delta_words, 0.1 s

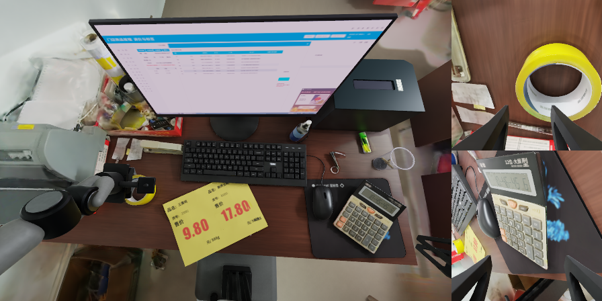R 522 558 -116, -56 69 45, 53 72 -44, 70. L -311 556 59, -2 99 16, -7 16 -99, 39. Camera 650, -3 96 27, 100 3 0

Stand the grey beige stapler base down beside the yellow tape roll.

R right 0 tipaway 0 open 1 L right 20 down 4 away 55 tipaway 1 cw 1 tipright 1 open 1
